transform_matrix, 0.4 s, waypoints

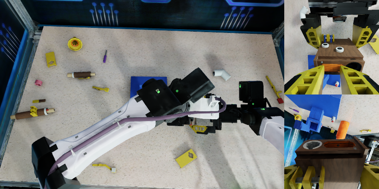R 291 -127 151, 12 93 -36, -95 -1 -32, 76. L 281 -89 217, 31 -36 -88, -94 -1 -34, 22. Camera 34 34 826, 43 1 -90, 4 -100 1
right matrix: 0.300 -0.947 0.115 0.291 -0.373 -0.006 0.928 -0.127 -0.878 -0.321 -0.355 0.151; gripper: 0.076
left matrix: -0.115 -0.942 0.315 0.281 -0.932 -0.007 -0.363 -0.089 0.345 -0.335 -0.877 0.217; gripper: 0.022

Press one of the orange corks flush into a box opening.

right matrix: 0.302 -0.946 0.116 0.292 -0.372 -0.005 0.928 -0.127 -0.878 -0.323 -0.353 0.151; gripper: 0.035
left matrix: -0.096 -0.950 0.298 0.279 -0.934 -0.017 -0.356 -0.083 0.343 -0.312 -0.886 0.239; gripper: 0.057
